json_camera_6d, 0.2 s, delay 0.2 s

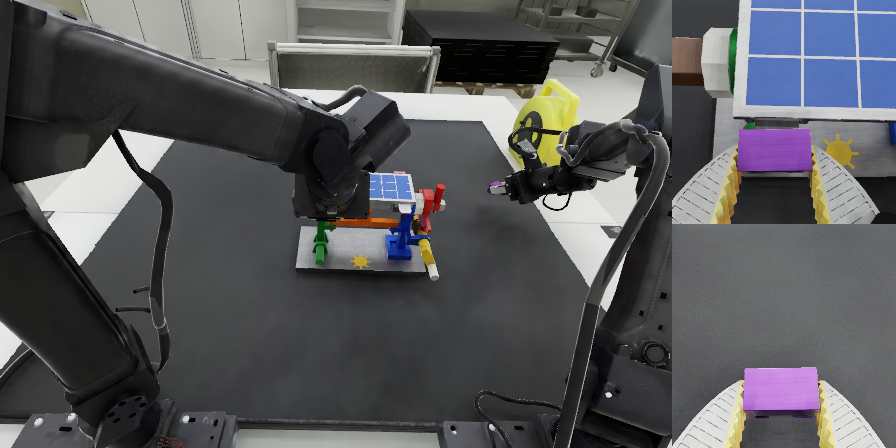R 383 -86 835, -44 4 90, 84 -34 42, 27. L -7 -31 572, -2 13 99, 100 2 2, 27. Camera 522, 4 -76 -65
{"right": {"position": [0.383, -0.086, 0.835], "rotation": [-0.323, -0.940, -0.114, 0.839, -0.340, 0.425], "gripper": 0.027}, "left": {"position": [-0.007, -0.031, 0.572], "rotation": [0.021, -0.992, 0.128, 1.000, 0.023, 0.017], "gripper": 0.027}}

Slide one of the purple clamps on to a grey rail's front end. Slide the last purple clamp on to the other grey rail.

{"right": {"position": [0.383, -0.086, 0.835], "rotation": [-0.323, -0.939, -0.115, 0.839, -0.341, 0.424], "gripper": 0.000}, "left": {"position": [-0.008, -0.036, 0.577], "rotation": [0.018, -0.993, 0.119, 0.999, 0.021, 0.029], "gripper": 0.000}}
